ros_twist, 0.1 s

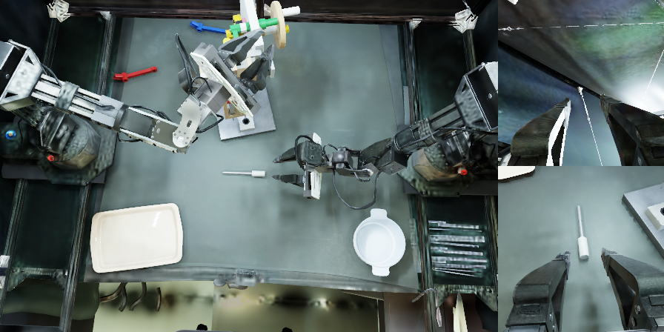R -54 -58 66, 3 88 -48, 100 -4 0, 32. L 78 -13 403, 82 -57 7, 30 53 80, 31. Camera -303 -5 972, 27 2 -96, 4 -100 -1

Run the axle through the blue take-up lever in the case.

right_twist: {linear: {x: -0.008, y: -0.002, z: -0.017}, angular: {x: -0.05, y: -0.02, z: 0.02}}
right_gripper: {position: 0.032}
left_twist: {linear: {x: 0.054, y: -0.058, z: 0.107}, angular: {x: -0.29, y: -0.07, z: -0.32}}
left_gripper: {position: 0.030}
